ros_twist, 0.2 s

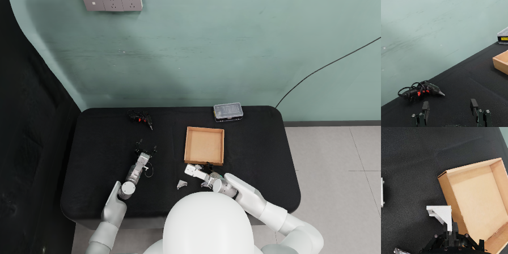R 467 -51 54, 63 30 -72, 77 -40 50, 6. L 579 224 96, 95 -30 -12, -32 -89 -33, 70. Camera -5 44 1288, 50 -3 -87, -3 -100 2

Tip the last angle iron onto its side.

right_twist: {linear: {x: 0.000, y: -0.003, z: -0.021}, angular: {x: 0.52, y: 0.06, z: -0.51}}
right_gripper: {position: 0.000}
left_twist: {linear: {x: 0.000, y: 0.000, z: 0.000}, angular: {x: 0.00, y: 0.00, z: 0.00}}
left_gripper: {position: 0.070}
